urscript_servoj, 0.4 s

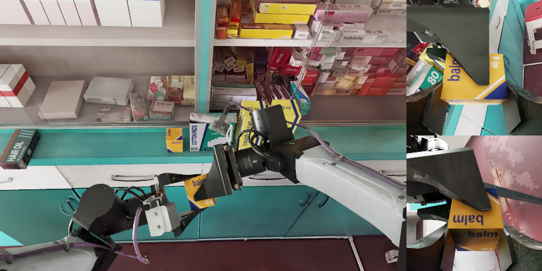R joints 22 92 61 -20 -67 8, 249 -3 1081, -11 95 -30, 57 -19 -80, 47. L joints -30 81 17 71 45 27, 249 2 1081, 26 -96 8, -81 -26 -52, 64. Camera -8 14 1591, 63 -4 -78, -2 -100 3
servoj([0.3754, 1.6130, 1.0624, -0.3480, -1.1740, 0.1350]) # right
rq_move(117) # right
servoj([-0.5149, 1.4204, 0.3001, 1.2320, 0.7882, 0.4768]) # left
rq_move(68) # left

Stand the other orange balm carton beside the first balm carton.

rq_move(132) # right
rq_move(81) # left
